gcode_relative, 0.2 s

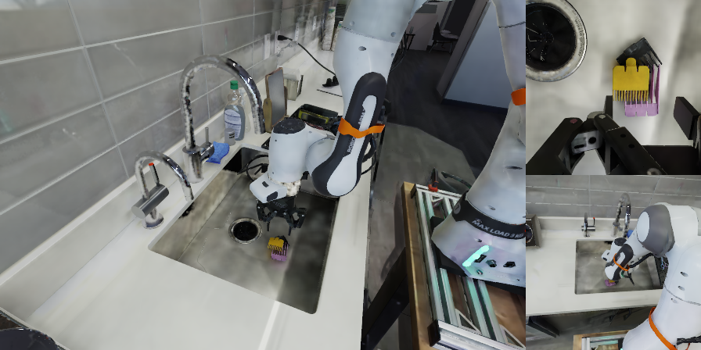R 453 60 96, -1 -1 -100, -99 -15 2, 60. Camera 337 568 688, 26 -75 -60, -93 -37 5

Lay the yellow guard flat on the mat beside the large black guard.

G91 G1 X0.1 Y0.0 Z-15.2 A0.1 B0.1 C0.0 S60.3
